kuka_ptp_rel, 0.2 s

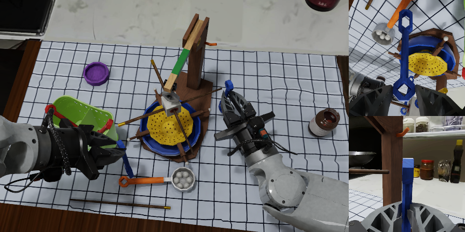R joints -47 -30 -5 -107 49 -35 -36, 465 -113 124, 89 45 0, 45 -89 0, 9. L joints 39 7 -21 -139 96 -33 11, 296 121 189, 32 -64 -70, 76 62 -22, 24. Camera 88 -12 806, 42 3 -91, 8 -100 0

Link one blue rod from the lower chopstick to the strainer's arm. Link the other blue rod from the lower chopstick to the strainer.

R: PTP_REL {A1 -0.04, A2 -0.05, A3 0.06, A4 -0.07, A5 -0.05, A6 0.13, A7 -0.09}
R: GRIP(0.0)
L: PTP_REL {A1 0.90, A2 1.34, A3 0.76, A4 0.49, A5 10.32, A6 5.95, A7 6.06}
L: GRIP(0.0)
